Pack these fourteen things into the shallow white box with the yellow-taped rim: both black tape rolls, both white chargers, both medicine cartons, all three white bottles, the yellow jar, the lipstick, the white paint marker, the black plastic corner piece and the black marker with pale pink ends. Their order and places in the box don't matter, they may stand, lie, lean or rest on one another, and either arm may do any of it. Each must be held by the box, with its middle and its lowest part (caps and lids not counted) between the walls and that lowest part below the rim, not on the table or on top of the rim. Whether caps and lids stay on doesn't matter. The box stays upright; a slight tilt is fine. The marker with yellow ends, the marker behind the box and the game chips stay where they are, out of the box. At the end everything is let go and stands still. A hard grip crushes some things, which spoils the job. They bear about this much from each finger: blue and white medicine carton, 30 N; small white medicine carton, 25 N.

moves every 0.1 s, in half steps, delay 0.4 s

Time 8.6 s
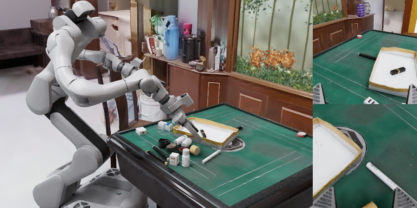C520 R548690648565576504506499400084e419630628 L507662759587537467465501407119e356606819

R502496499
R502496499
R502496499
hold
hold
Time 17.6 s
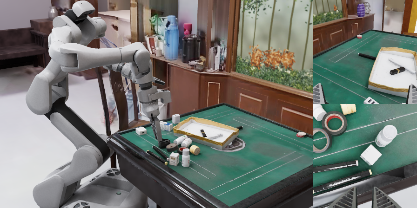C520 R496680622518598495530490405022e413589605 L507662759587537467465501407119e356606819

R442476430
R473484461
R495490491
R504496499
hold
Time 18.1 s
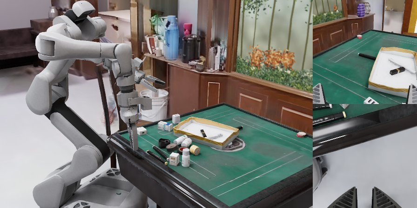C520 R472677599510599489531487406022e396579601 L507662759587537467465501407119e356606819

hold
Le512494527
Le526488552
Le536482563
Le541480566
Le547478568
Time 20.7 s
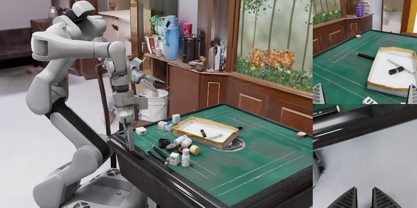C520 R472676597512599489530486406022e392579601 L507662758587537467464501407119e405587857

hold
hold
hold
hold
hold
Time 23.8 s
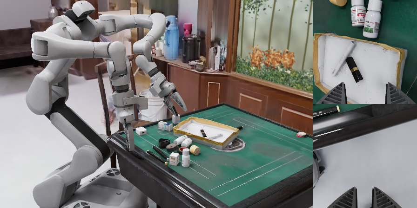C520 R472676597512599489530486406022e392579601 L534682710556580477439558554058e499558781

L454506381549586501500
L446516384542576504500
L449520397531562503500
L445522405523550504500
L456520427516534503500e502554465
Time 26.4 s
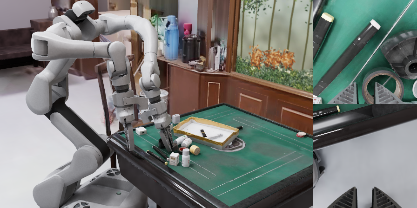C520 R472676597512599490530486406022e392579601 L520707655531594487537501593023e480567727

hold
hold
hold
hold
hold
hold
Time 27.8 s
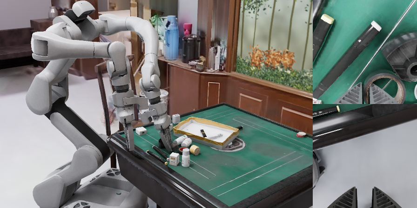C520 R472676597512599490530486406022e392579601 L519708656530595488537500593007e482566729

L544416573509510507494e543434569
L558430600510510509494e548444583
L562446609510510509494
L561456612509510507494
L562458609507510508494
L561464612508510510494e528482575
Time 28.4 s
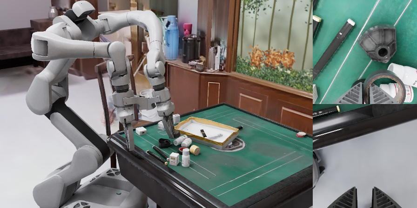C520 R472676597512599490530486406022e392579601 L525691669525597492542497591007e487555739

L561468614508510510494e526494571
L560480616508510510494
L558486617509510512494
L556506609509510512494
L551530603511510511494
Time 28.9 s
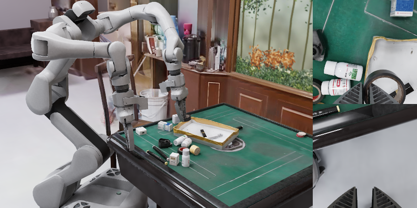C520 R472676597512599490530486406022e392579601 L540683697517599498551493586007e495549755

L523572562507506508494
L501600519e518572496
L490598497e512568493
L494588502
L497562497
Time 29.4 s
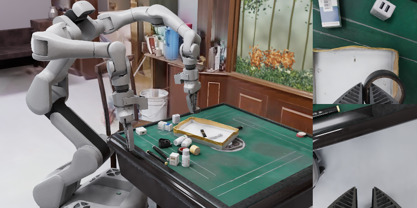C520 R472676597512599490530486406022e392579601 L553687723509599505559490580007e499555762

L497548497
L499526498
L499510498
L503502497
L503500497
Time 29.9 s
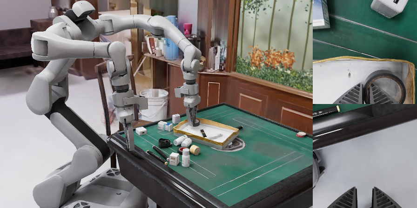C520 R472676597512599490530486406022e392579601 L552706723508600505559491580007e501567760

hold
hold
hold
L499472496500500500514
L498444494500500500511
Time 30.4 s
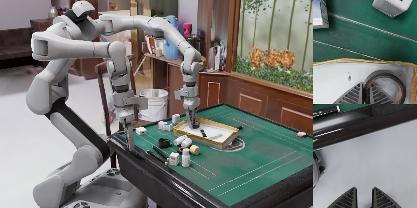C520 R472676597512599490530486406022e392579601 L552707722508600505559491580007e501567760

L471416490498508505509
L441402486495518510500
L412420486494524513500
L392446485492526514500
L377468484490526514500
L376480482490526512500
L377490484491524510500
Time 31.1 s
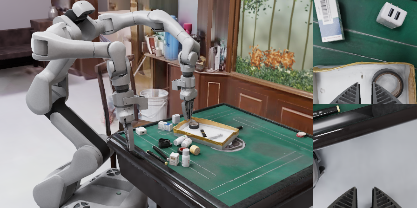C520 R472676597512599490530486406022e392579601 L541691720503600502568497574017e500557766

L377494484491522510500
L379498485493520509500e505510537
L381500484494518507500e506518532
L390506492496512508500
L410504493496508506500
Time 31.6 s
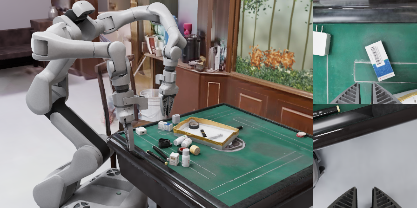C520 R472676597512599490530486406022e392579601 L508687715491599495582510557017e500550777

L453500494
L484498497
hold
hold
hold
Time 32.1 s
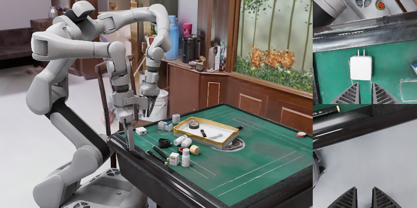C520 R472676597512599490530486406022e392579601 L486688712486599492587516547017e500552781

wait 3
L490528502500500500540
L484556504500500500540
L481572507500500500528
L479572506501500502509
L480562503
L485554501
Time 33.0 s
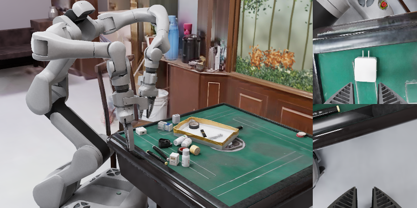C520 R472676597512599490530486406022e392579601 L485692712487599492587516547053e501555781

L491544499e507542495
L493536498e506536498
L497520503
L499508503
hold
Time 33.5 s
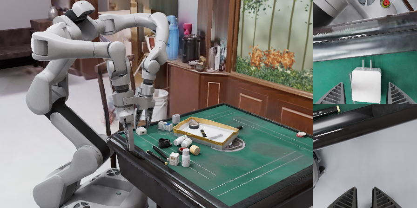C520 R472676597512599490530486406022e392579601 L481706712486599492586516548061e503564779

L504502500
L504502500
L504502500
hold
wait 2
L500500500500500500460
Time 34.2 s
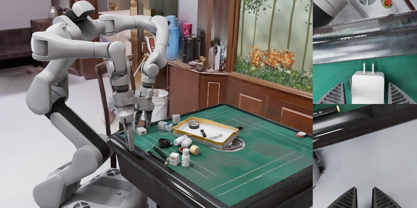C520 R472676597512599490530486406022e392579601 L481709712486599492586516548061e504568778

L500500500500500500460
L500500500500500500460
L500500500500500500460
L500500500500500500460
L504466500501496497490
L508430499501492497490
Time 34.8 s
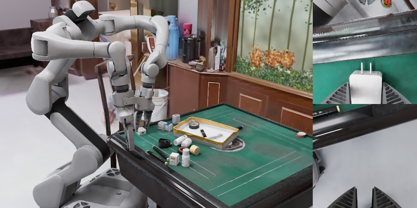C520 R472676597512599490530486406022e392579601 L481709712486599492586516548045e504567779

L552416485503466497490
L595420475504440494490
L626434470505432490490e493470522
L629444473503434490490e495484515
L624454473502436493490
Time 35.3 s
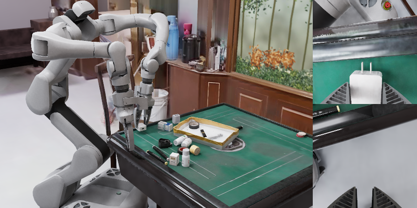C520 R472676597512599490530486406022e392579601 L483699713487599493581515557045e503562781

L626458472502436493490
L629462469499436492490
L629464469497436493490
L627472470497432493490
L626480470495430493490
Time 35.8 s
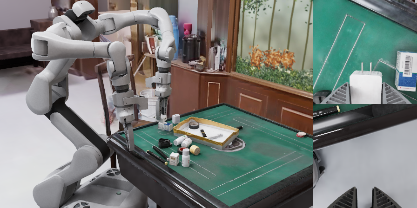C520 R472676597512599490530486406022e392579601 L514686707498600493536508593045e502556782

L610514474493432494490
L597542479493434494490
L548578486496462500490
L510600492498490501490
L493598498
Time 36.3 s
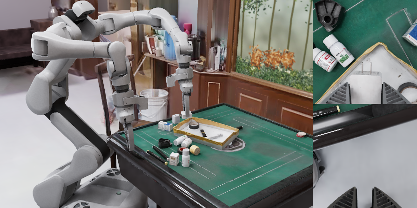C520 R472676597512599490530486406022e392579601 L547681701510599492477511597045e502558775

L491584499
L493562498
L493548498
L495526498
L495510498
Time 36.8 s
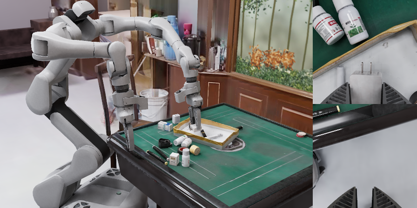C520 R472676597512599490530486406022e392579601 L553701700513599492461513591045e503569768

L497502497
hold
hold
hold
hold
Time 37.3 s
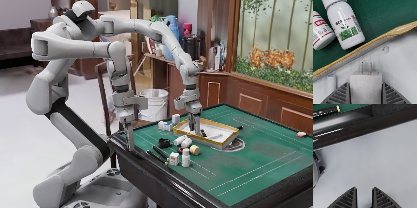C520 R472676597512599490530486406022e392579601 L553707700513599492461513591045e503573766

hold
L499470503500500500514
L496438508500500500511
L491408499497516497510
L481396488494536496500
L456424463491564488500
L437456440489582483500
L412480424489588483500
L407488417490588478500e499498503
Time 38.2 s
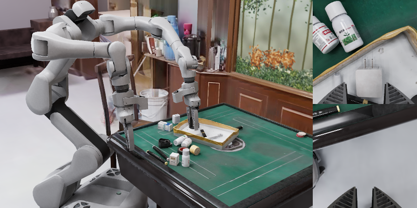C520 R472676597512599490530486406022e392579601 L549693699512599488474514596054e503566771

L401496413491584476500e502508493
L393508414491578476500
L393510412491570476500
L392506410493564475500
L408506425496546482500
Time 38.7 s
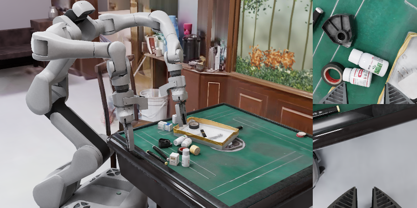C520 R472676597512599490530486406022e392579601 L531687679515594469551520584054e502560773

L424504439498530488500e496522461
L461500465498514494500e500520483
L481506494
hold
hold
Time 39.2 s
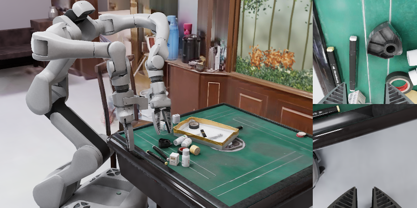C520 R472676597512599490530486406022e392579601 L509687657515589456587510549054e501562766

hold
hold
L500526489500498500478
L501554480500498500478
L500568477500500500491
L499568475
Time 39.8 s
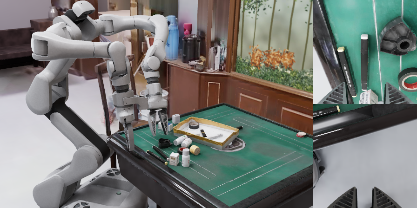C520 R472676597512599490530486406022e392579601 L506688656514589456588510547054e501565763

L502558476
L502550478e494544477
L503538480e494538483
L497532486
L497516493
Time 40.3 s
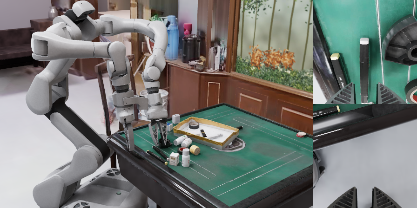C520 R472676597512599490530486406022e392579601 L507703652514589456588509547031e500573757

L499506496
hold
hold
hold
hold
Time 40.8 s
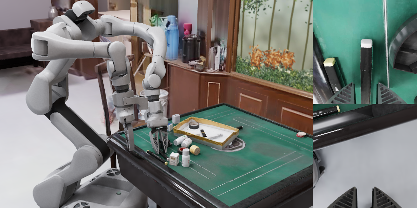C520 R472676597512599490530486406022e392579601 L508709649514589456588509547031e499579753

L500500500500500500470
L500500500500500500470
L500500500500500500487
L500500500500500500487
L500500500500500500487
L500460500
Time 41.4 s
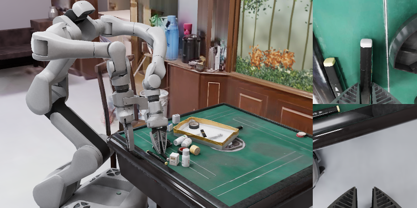C520 R472676597512599490530486406022e392579601 L508709649514589456588509547014e499578754

L500420500
L524392512500492500490
L545388530502484499490
L582422559505476496490
L605458581505472496490e516486571
L613482592503470497490e516504577
L609496598504470499490
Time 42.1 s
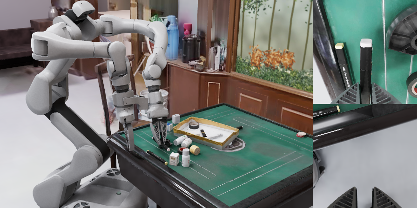C520 R472676597512599490530486406022e392579601 L510691652515589458585510552014e501571760

L609502598504472499490
L614502594503472497490
L617504595503472497490e504518556
L614506594500472496490e502524552
L609524603501470497490
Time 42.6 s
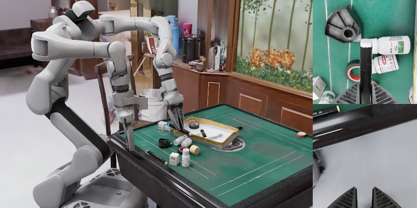C520 R472676597512599490530486406022e392579601 L537686673527590466570505571014e503567775

L609526598500470496490
L604528585500470494490
L595536578498470494490
L562554552499480496490e501548508
L533568531499488496490e500556500
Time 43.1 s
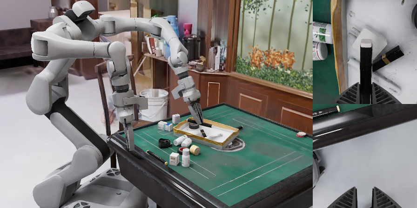C520 R472676597512599490530486406022e392579601 L566689697538589475551502586014e504571785

L504570516500494500490
L498552505
L499526498
L500510500
hold
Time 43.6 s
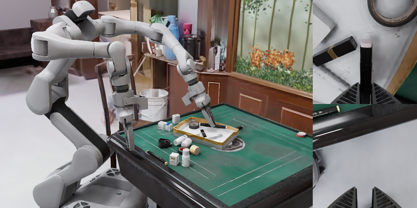C520 R472676597512599490530486406022e392579601 L579701709545587481538501593014e504578787

hold
hold
hold
Le502476482
Le503452463
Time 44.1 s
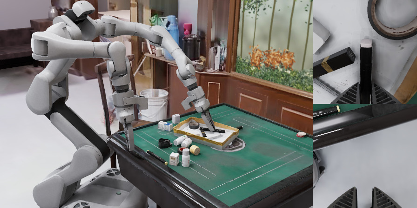C520 R472676597512599490530486406022e392579601 L579704709545587481537501593014e504580784

L503490497e501442451
L503490497e497444446
L503490497e494448443
L503490497e490454440
L502490495e485458437
L502492495e482464434
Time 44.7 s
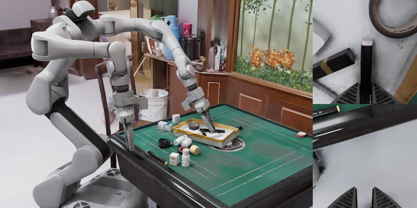C520 R472676597512599490530486406022e392579601 L579705709545587480537502593014e504572777

L500492496e479470433
L500492496e475474433
L500492496e472480431
L500494494
L499494492
